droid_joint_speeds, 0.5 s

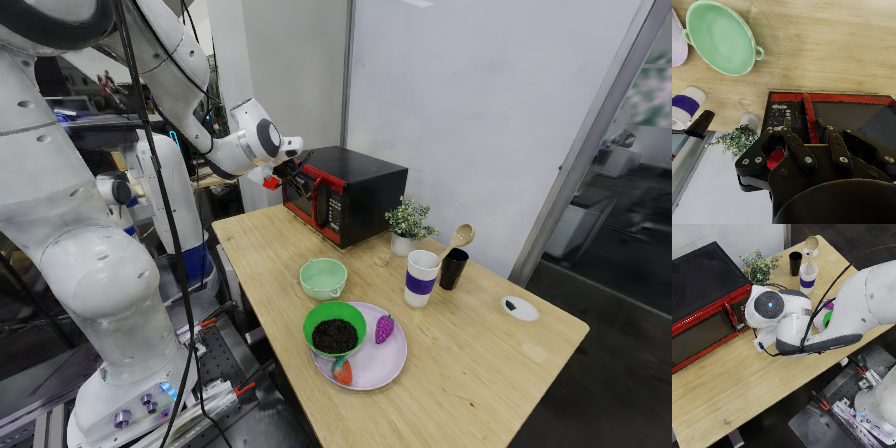R joints 12 -6 8 -142 -36 161 53, 535 189 243, 48 -3 -88, 5 100 -1, 48. Camera 67 -484 606, 58 64 -51, 74 -68 0

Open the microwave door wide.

[0.03, 0.04, 0.02, 0.05, 0.05, -0.01, -0.09, 0.45]
